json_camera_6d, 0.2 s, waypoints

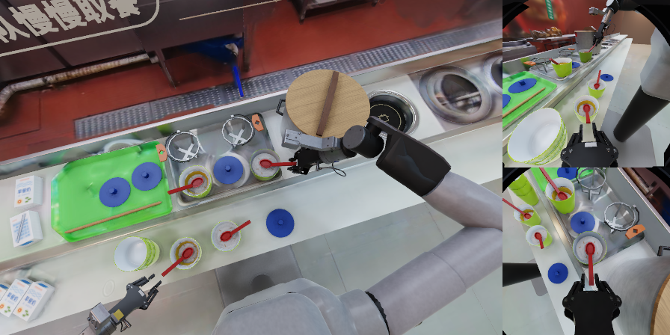R 134 -11 777, -49 20 85, 20 -92 34, 23. L -306 359 746, 58 -44 69, 75 63 -22, 24. Camera 845, 0 -34 -94
{"right": {"position": [0.134, -0.011, 0.777], "rotation": [-0.846, -0.335, -0.414, 0.201, -0.921, 0.335], "gripper": 0.023}, "left": {"position": [-0.306, 0.359, 0.746], "rotation": [0.337, -0.640, -0.691, 0.745, 0.629, -0.220], "gripper": 0.024}}

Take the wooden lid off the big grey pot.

{"right": {"position": [0.140, -0.016, 0.764], "rotation": [-0.845, -0.335, -0.417, 0.203, -0.922, 0.329], "gripper": 0.024}, "left": {"position": [-0.306, 0.358, 0.746], "rotation": [0.338, -0.639, -0.691, 0.746, 0.629, -0.218], "gripper": 0.024}}
